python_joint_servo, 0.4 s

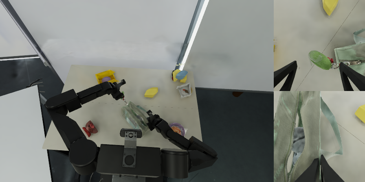R joints -16 43 52 -129 -36 -19 55, 320 -94 146, 52 50 -69, 70 -72 0, 3. L joints 74 -42 -87 96 77 -2 -52, 491 118 204, 30 -43 -85, -83 -56 -1, 73. Camera -92 -28 1243, 50 2 -86, 7 -100 1
right.servo_j([-0.282, 0.751, 0.902, -2.255, -0.626, -0.326, 0.959])
right.gripper.move(0.003)
left.servo_j([1.288, -0.737, -1.519, 1.673, 1.336, -0.043, -0.904])
left.gripper.move(0.073)

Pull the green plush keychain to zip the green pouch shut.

right.gripper.move(0.000)
left.servo_j([1.256, -0.702, -1.543, 1.632, 1.307, -0.041, -0.885])
left.gripper.move(0.065)
